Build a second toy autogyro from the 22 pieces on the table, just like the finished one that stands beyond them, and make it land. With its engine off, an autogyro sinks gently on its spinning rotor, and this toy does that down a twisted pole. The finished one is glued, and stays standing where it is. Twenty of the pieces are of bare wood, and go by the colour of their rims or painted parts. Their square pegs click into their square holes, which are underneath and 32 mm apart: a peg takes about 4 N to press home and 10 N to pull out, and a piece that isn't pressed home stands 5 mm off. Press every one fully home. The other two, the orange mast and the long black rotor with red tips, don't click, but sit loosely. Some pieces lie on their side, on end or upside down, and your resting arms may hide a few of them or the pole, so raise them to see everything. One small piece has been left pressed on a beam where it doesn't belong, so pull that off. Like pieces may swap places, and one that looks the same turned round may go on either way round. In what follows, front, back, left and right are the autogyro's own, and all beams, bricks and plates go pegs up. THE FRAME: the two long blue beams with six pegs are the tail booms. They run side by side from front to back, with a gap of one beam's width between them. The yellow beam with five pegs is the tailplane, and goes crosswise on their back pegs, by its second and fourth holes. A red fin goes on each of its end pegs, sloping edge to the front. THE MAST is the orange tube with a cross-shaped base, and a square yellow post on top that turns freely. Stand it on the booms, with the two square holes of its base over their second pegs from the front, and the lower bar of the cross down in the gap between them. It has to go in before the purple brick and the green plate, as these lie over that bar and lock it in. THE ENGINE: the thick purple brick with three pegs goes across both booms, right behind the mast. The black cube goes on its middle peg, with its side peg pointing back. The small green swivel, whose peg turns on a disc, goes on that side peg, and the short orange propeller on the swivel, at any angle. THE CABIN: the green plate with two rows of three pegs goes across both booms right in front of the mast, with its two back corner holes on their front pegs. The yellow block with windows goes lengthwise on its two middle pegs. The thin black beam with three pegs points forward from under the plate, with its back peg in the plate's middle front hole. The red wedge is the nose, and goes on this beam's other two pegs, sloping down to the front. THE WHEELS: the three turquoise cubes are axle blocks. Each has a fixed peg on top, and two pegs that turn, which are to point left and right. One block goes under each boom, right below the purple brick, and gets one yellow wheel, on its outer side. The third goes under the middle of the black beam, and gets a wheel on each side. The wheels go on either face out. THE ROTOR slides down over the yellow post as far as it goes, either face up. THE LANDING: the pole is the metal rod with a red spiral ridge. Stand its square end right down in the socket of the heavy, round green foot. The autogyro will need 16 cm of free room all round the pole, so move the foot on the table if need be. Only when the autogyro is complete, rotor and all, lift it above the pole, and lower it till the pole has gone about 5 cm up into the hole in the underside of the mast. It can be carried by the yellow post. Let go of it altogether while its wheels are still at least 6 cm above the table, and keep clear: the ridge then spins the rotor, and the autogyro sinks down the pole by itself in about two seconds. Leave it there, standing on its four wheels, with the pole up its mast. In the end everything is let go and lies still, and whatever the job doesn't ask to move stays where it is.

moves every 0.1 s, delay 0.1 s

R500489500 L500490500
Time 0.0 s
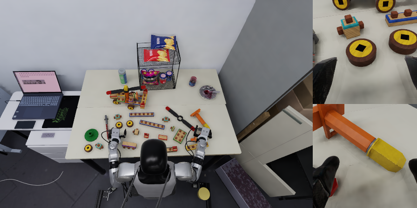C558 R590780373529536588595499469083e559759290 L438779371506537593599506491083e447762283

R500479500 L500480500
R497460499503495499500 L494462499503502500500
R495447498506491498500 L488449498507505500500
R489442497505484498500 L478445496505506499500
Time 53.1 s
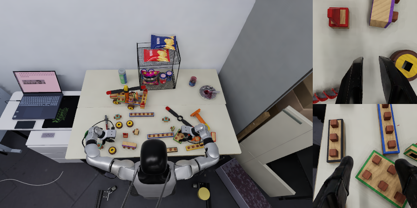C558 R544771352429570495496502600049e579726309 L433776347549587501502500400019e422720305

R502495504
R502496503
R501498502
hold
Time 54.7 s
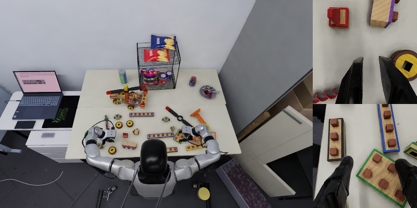C558 R544771352429570497497501600049e579719312 L433776347549587501502500400019e422720305

R500498502
hold
hold
hold
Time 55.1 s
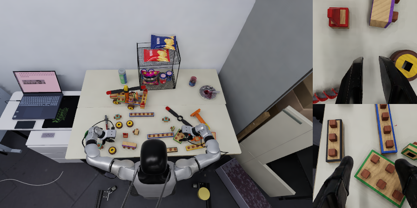C558 R544770353429570498497500600049e579718312 L433776347549587501502500400019e422720305

hold
R500498502500508500528
R501497503499517500528
R500497502498522501515
R498500501498523501500
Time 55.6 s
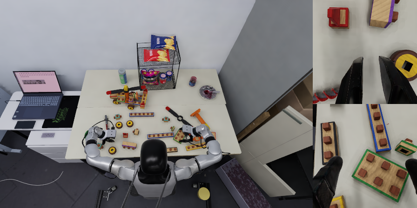C558 R545769354429570508509499600075e580716309 L433776347549587501502500400019e422720305

R498501501498522501500
R498501501498522501500
R499502501498523501500
R499503501498523501500
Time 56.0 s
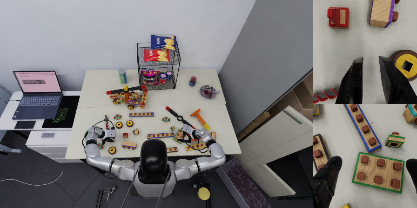C558 R545768356434570527537499593076e582711304 L433776347549587501502500400019e422720305

R499503500498523501500
R500504500498523500500
R500504500498523500500
R500505500498522500500
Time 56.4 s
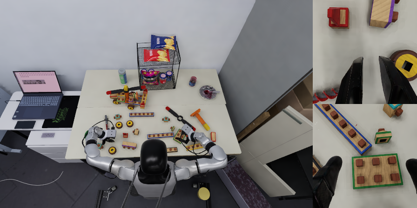C558 R545768357444570545562499579076e583709301 L433776347549587501502500400019e422720305

R501505500498522501500
R501505500498523501500
R501505500498523500500
R501505499498523500500
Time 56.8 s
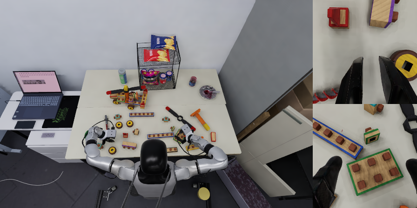C558 R546769359459569559581499558076e583708300 L433776347549587501502500400019e422720305

R501505499498523500500
R500505499498522501500
R499505500499522501500
R500505501499522501500
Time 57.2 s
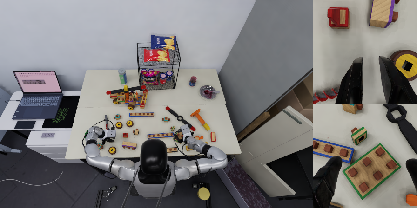C558 R547770359477570567595499533076e583710301 L433776347549587501502500400019e422720305

R500505501500522501500
R501504501500523500500
R500505501500523500500
R501504501500523500500
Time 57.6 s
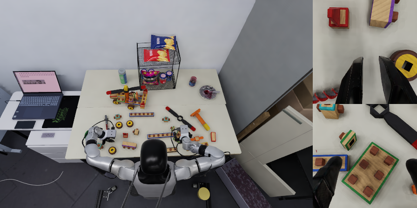C558 R547771360497570571600499505076e582715305 L433776347549587501502500400019e422720305

R502505501500523501500
R502504501500523501500
R502505502500523500500
R503505502501523500500
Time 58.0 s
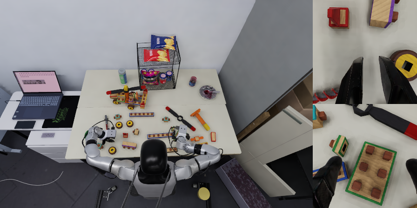C558 R547773361516571568597500477076e579723311 L433776347549587501502500400019e422720305

R503506502501522500500
R503505503502522499500
R503503503502515499500
R502500503502508500500
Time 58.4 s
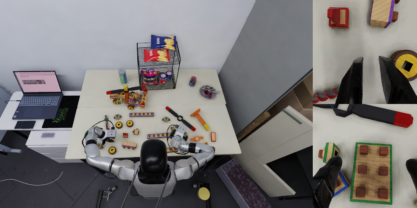C558 R548776361534572561588499452076e574730316 L433776347549587501502500400019e422720305

R501498502
R497499502
R496499501
R496499501
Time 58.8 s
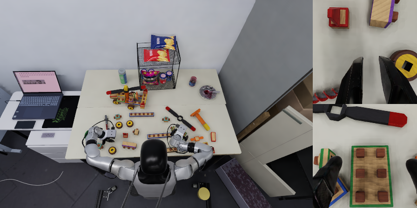C558 R549776362538571559585499447076e573731317 L433776347549587501502500400019e422720305

R497499501
R498499500
hold
hold
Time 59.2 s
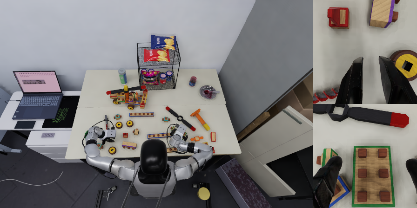C558 R548776362537570561585500448076e573732317 L433776347549587501502500400019e422720305

hold
hold
R502506502
R504513505
R506518508
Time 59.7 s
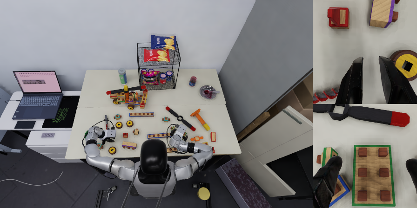C558 R548777362537571561585500448076e573732316 L433776347549587501502500400019e422720305

R507520508
R507518508
R507516508
R505512506
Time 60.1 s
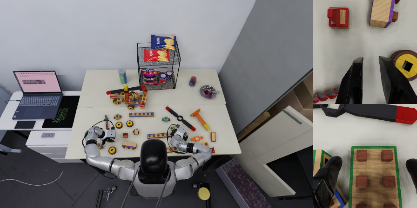C558 R550783365537571561585500448076e572735316 L433776347549587501502500400019e422720305

R504510503e498509496
R503507501e499509495
R502502503
R501498505502500499460
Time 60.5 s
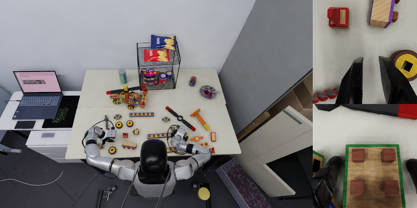C558 R551787365537571560585500448076e571737315 L433776347549587501502500400019e422720305

R500499502501500499460
R501500501500500499460
R501500500500500500460
R500500500500500500460
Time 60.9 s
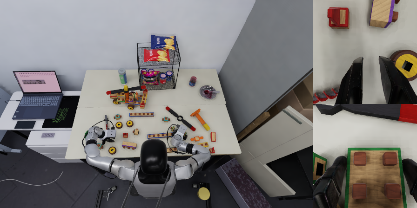C558 R551786366537570561585500448063e571737315 L433776347549587501502500400019e422720305

R501490500
R501480500
R513469513506502498490
R526464526513505495490
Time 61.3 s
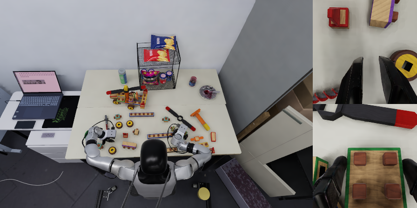C558 R552782367538569561585500448063e572735315 L433776347549587501502500400019e422720305

R534468529514506494490
R534472526513505494490
R533475522511505494490e506496494
R521482515508503496490e503501495
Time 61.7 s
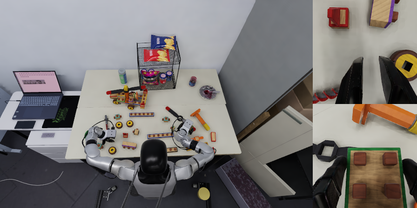C558 R563773375546558567582501442063e575731315 L433776347549587501502500400019e422720305

R524483513507503496490
R529481514507503495490
R538480514508505494490
R526485510506504496490
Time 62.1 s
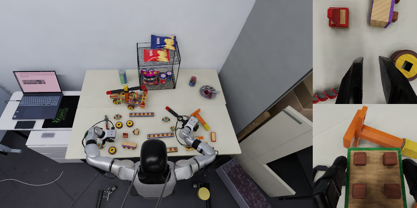C558 R572767379552550570580502439063e576730313 L433776347549587501502500400019e422720305

R528486507505504496490
R534486505504504495490
R543484505504505495490
R529490503502504497490e503501493
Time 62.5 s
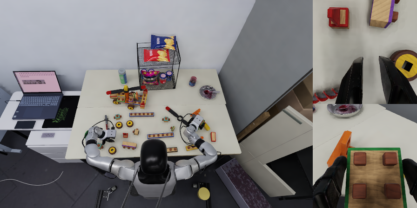C558 R582763382557543570577501436063e578728311 L433776347549587501502500400019e422720305

R530494499501505498490e504502491
R535493496501505498490
R544489496501505497490
R531493496500504499490
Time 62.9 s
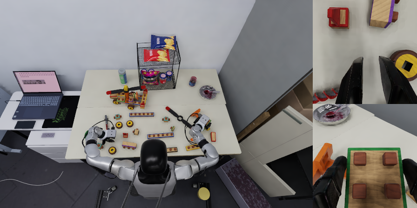C558 R593762381562541567574498433063e579727309 L433776347549587501502500400019e422720305

R529499492499504501490
R532502487498505502490
R541503482497507502490e505499486
R529500489499505502490e503503490
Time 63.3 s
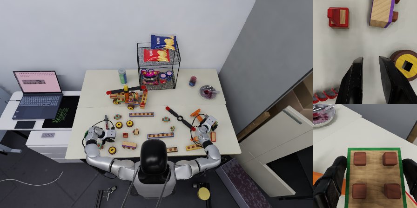C558 R604763378564544563571497430063e581725306 L433776347549587501502500400019e422720305

R527501487499504503490
R527501485499504504490
R533508476496506506490
R524504484498505504490
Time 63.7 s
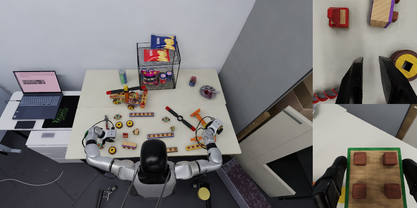C558 R613766372565549558568497427063e582726302 L433776347549587501502500400019e422720305

R522506482498505505490e502503490
R523510476497506506490e502505487
R527513470496507507490
R518503484499505505490
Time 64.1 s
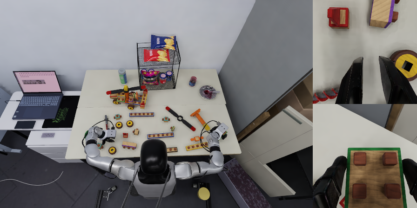C558 R620772364565557551563497423063e583726298 L433776347549587501502500400019e422720305

R515507481499505506490
R517511476498506506490
R518514471496507507490e501505489
R515509479498506505490e500507492
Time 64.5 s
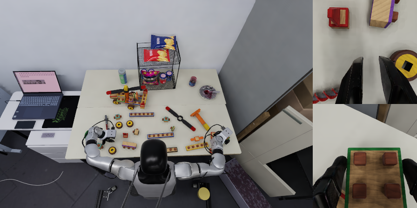C558 R625777356562564545559499419063e583726296 L433776347549587501502500400019e422720305

R511509484498504503490
R509508489499504502490
R507511489499503502490
R507510490499503501490
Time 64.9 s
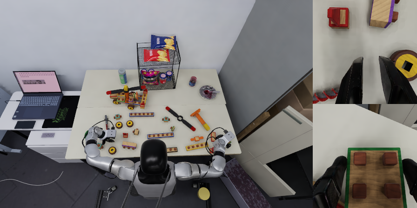C558 R627781351561568541555501417063e583729294 L433776347549587501502500400019e422720305

R507507492e497511498
R506506492498502500490e497512498
R507503493
R508500493
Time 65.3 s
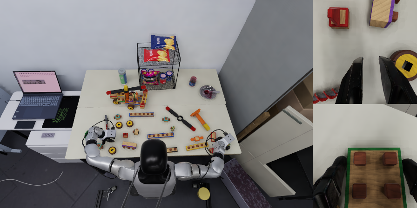C558 R628785349560570539554501416063e582733293 L433776347549587501502500400019e422720305

R506504494499502500490
R504504495
R505501496
R503501496e499505498
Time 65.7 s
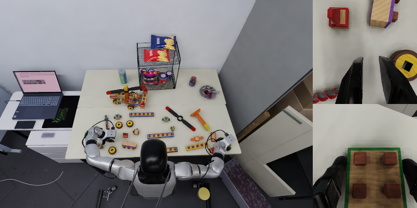C558 R629786348560570538553501415063e582734294 L433776347549587501502500400019e422720305

R502501496e498505498
R502500496
R502501496
R501501497
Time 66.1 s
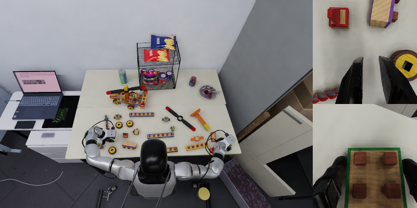C558 R629786347560570537553500415063e581735293 L433776347549587501502500400019e422720305

R501500498
hold
R501501498
hold
R500501499500500500515
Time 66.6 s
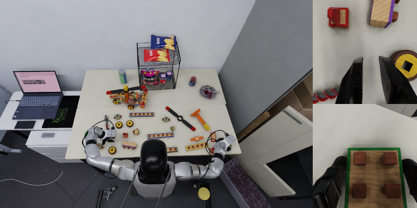C558 R629786347560570538553501415063e581735293 L433776347549587501502500400019e422720305

R500501499500500500515
R500501500500500500512
R500497503
R500497503
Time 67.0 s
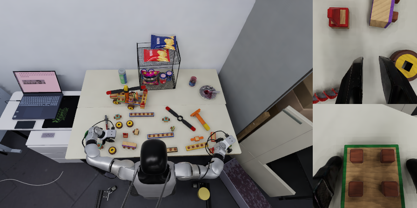C558 R629787346560571537552500415076e581735293 L433776347549587501502500400019e422720305

R500498502
R500498502
R496489499
R491481496
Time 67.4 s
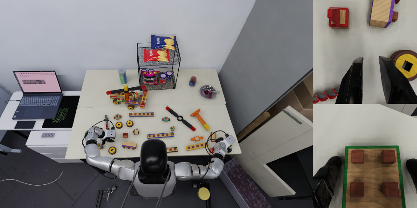C558 R629787346560571537552499415076e582735292 L433776347549587501502500400019e422720305

R478474499500494501500
R468471506500487501500
R461475511499481501469e502493481
R458480515499478501469e500498487
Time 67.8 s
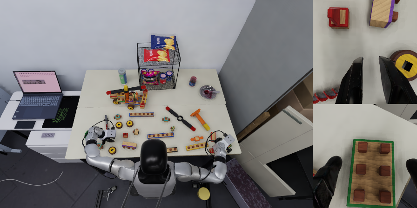C558 R623779345557571540560497420070e583730286 L433776347549587501502500400019e422720305

R461482515498478500482
R464484512497477499500
R463488512497477500500
R463492512497477501500e501498500
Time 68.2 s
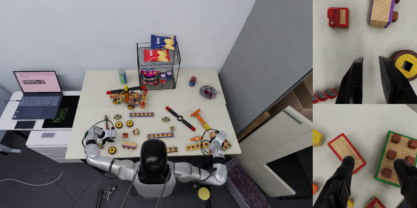C558 R609774349545573551579495439046e584728283 L433776347549587501502500400019e422720305

R463493512497477501500e500500502
R465494511497477500500
R465496510496477499500
R465497512497478499500
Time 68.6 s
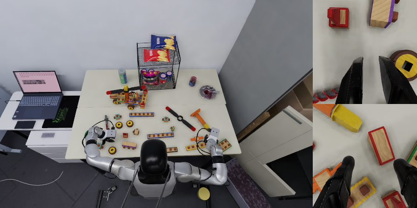C558 R596771353529575559593494463046e584726283 L433776347549587501502500400019e422720305

R465499511496478500500
R466501509496477500500
R466502508495477500500
R466503508495478500500
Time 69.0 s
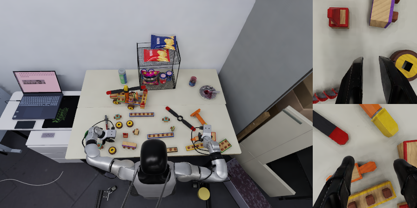C558 R584770358512577563599493490046e585724288 L433776347549587501502500400019e422720305

R467503509495478500500
R467505507495478499500
R468507507495478499500
R469507506494478499500
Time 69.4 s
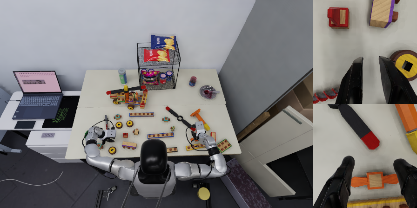C558 R572769362494579561598493518046e584723294 L433776347549587501502500400019e422720305

R469508507494478499500
R470509506494478499500
R470510506494478499500
R471509507495479499500
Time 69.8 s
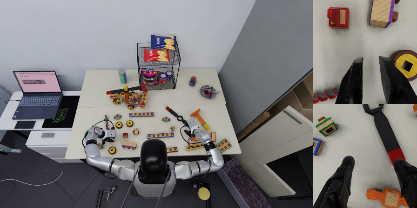C558 R559770366478582554589494545046e582724302 L433776347549587501502500400019e422720305

R470509508495479498500
R470509508495478498500
R473508508495480498500
R478508507496483499500
